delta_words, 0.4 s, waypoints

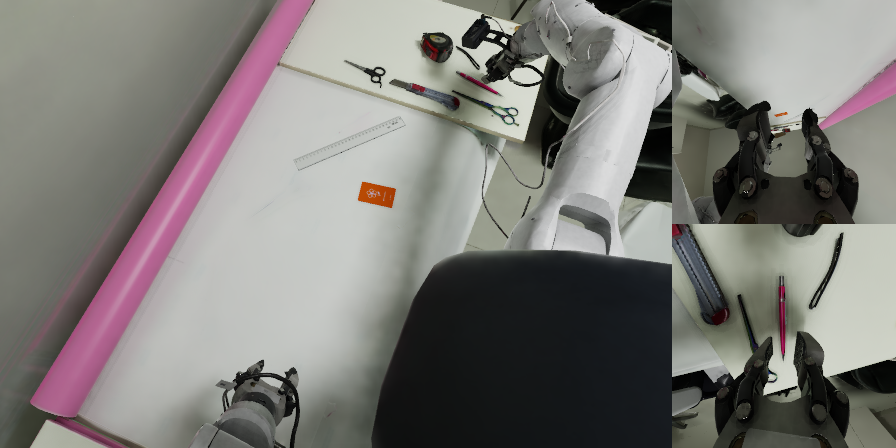R 396 850 768, -19 93 31, 61 -13 78, 30. L -108 753 34, 6 88 47, -89 -16 42, 40. Camera 917, 0 92 38, 100 0 0

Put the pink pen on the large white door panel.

R right 15 up 75 near 13 tipaway 0 open 1 L right 0 open 1
